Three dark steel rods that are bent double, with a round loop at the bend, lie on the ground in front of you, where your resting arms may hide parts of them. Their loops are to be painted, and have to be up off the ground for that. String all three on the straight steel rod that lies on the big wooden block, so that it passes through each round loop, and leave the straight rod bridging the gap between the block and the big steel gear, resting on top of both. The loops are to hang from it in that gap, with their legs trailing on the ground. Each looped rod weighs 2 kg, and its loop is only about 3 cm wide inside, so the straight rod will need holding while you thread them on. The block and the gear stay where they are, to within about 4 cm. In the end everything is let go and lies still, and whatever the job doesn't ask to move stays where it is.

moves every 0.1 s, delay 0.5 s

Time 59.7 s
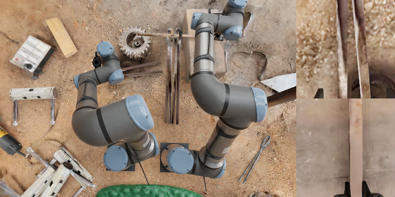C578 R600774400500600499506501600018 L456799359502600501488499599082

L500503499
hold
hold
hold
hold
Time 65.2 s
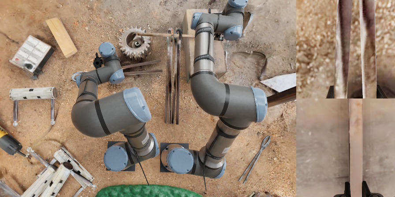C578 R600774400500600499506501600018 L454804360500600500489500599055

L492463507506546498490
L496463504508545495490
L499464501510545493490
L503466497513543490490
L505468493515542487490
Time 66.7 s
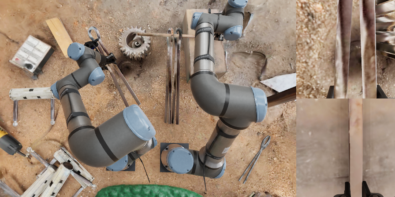C578 R600774400500600499506501600018 L453776359535592515582461542055

L526493492508516457490
L526494494506516456490
L527496496504514457490
L528498498503514459490
L529501499501511464490
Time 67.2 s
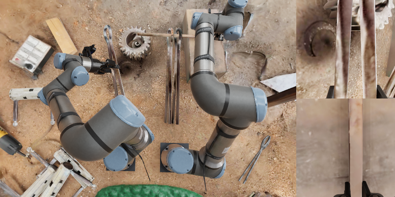C578 R600774400500600499506501600018 L459773353571569513568428514055

L531503500501510469490
L529505500500507477490
L528507499499505483490
L523506499499503490490
L518506499499502494490
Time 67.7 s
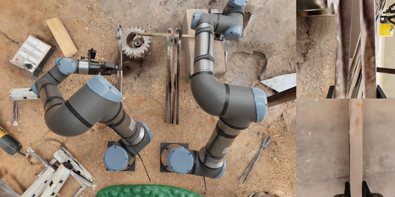C578 R600774400500600499506501600018 L466772351594535502535406502055

L512504499499501497490
L508502499
L505501499
L504501499
L503500499
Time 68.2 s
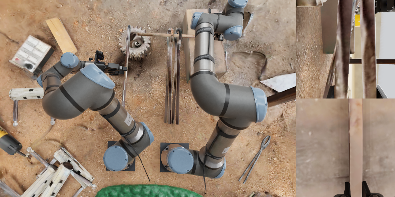C578 R600774400500600499506501600018 L475774351599510494509400499055

L502500499
L502500499
hold
hold
hold
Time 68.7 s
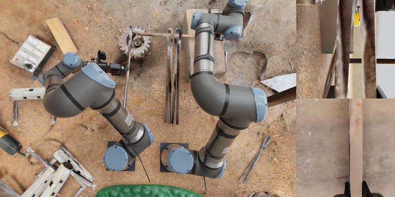C578 R600774400500600499506501600018 L477774351599508493508400499055

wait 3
L501500500
L502500500
L505499499
L508499499500499500490
L512498498
L516497498500498499490
L520497498
L523497498
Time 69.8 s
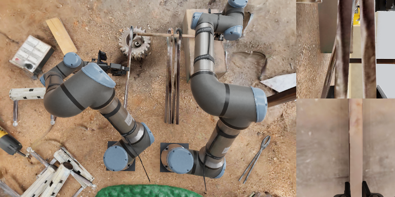C578 R600774400500600499506501600018 L478774351600507493507400500055

L526498498
L529499498501500501490
L534500498501500503490
L538500498501500506490
L541502498502500508490
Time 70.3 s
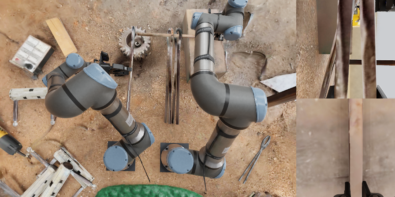C578 R600774400500600499506501600018 L482774350600506495506400501055

L542504498503500510490
L541506499504499511490
L539509499506499511490
L540511499507499510490
L541514499508499509490
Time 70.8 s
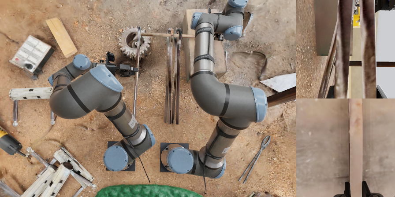C578 R600774400500600499506501600018 L491774349600508495508400500055

L545516500509500507490
L548518500510500506490
L548518501511499506490
L548519501511499506490
L540518502511498508490
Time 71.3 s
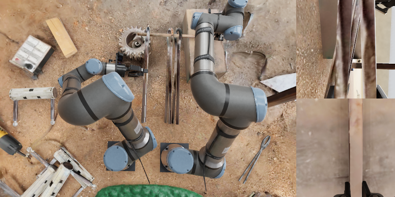C578 R600774400500600499506501600018 L503776348598519496519402496055

L533517502510498511490
L522514503509498513490
L514512503508497514490
L508508503506497513490
L504506503505498511490
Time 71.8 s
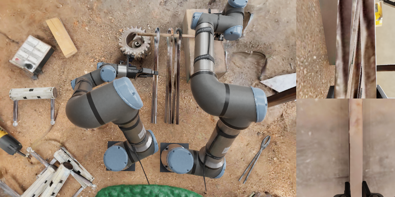C578 R600774400500600499506501600018 L517782348597526498525404487055

L502503503504498507490
L500501502503499504490
L500500502502500502490
hold
hold
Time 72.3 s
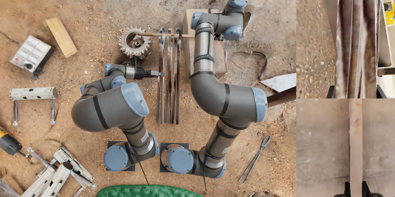C578 R600774400500600499506501600018 L524787348593538503537409480055

hold
L499500501501500501527
L499500501501500501527
L499500501501500501527
L499500501501500501527
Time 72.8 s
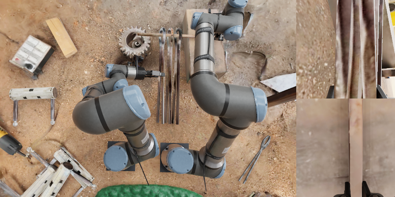C578 R600774400500600500506500600018 L525787348591541505541411479055

L499500501501500501527
L500500501501500501511
hold
hold
hold
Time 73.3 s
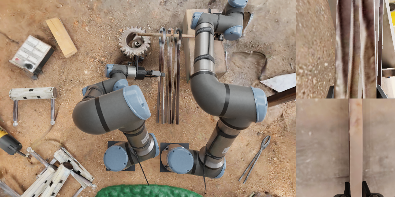C578 R600774400500600500506500600019 L525787348591542505542412478055

hold
hold
hold
hold
L496498499
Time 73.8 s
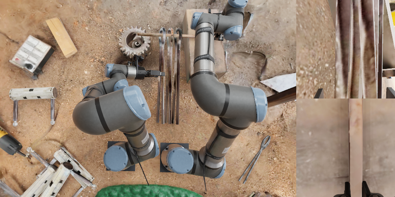C578 R600774400500600500506500600019 L524787349590542505542412478082

L493497499
L482491499
R500499500500500499490 L473486499
R499497500500500497490 L462475499
R499494500500500495490 L454465499
R498491500500500492490 L448453500
R498489500500500491490 L444443501
R498487500500500490490 L446440501
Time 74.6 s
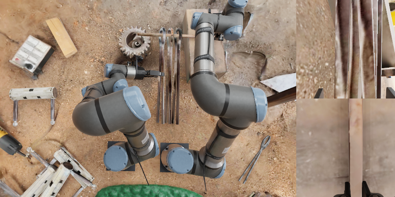C578 R600774400500600500506500600018 L523787348590542505542412478081

R497487500500500489490 L449439502
R497487500499500490490 L459449501
R497488500499500490490 L468460501
R497491500499500492490 L479473501
R498493500500500494490 L487484501
